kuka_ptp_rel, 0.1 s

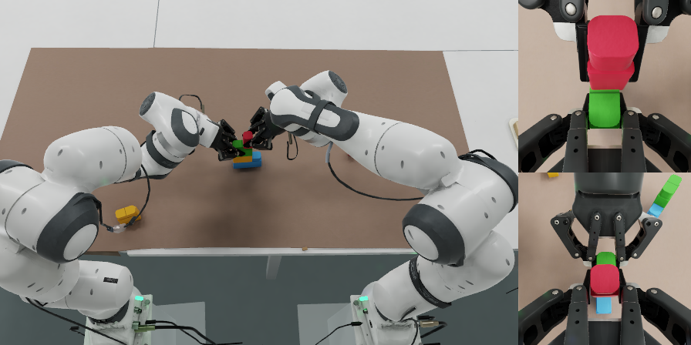R joints 23 -1 11 -129 56 139 -100, 432 12 159, -2 65 -76, 100 8 3, 31. L joints -9 -2 -29 -137 -67 145 105, 433 36 102, 5 -65 -76, -100 -8 1, 31. Camera -180 0 1181, 44 -2 -90, -1 -100 2

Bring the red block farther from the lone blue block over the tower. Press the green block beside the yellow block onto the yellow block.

R: PTP_REL {A1 -0.02, A2 0.13, A3 -0.04, A4 0.15, A5 -0.06, A6 -0.14, A7 0.11}
R: GRIP(0.0)
L: GRIP(0.0)
